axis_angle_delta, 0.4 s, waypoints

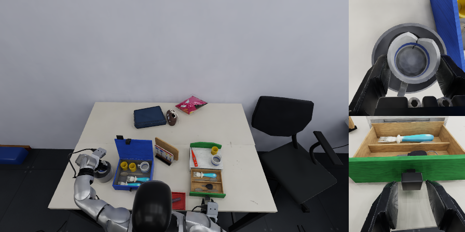R 146 -237 31, 93 -6 -37, -7 -100 0, 39. L 309 335 88, 24 -15 -96, -39 -92 5, 52. Camera -116 -47 1008, 66 -2 -75, -1 -100 1

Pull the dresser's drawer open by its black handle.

right position: 0.0 0.0 0.0; gripper: 4.0
left position: -0.2 0.1 -1.1; rotation: 0.71 -0.57 0.41 0.5; gripper: 3.9
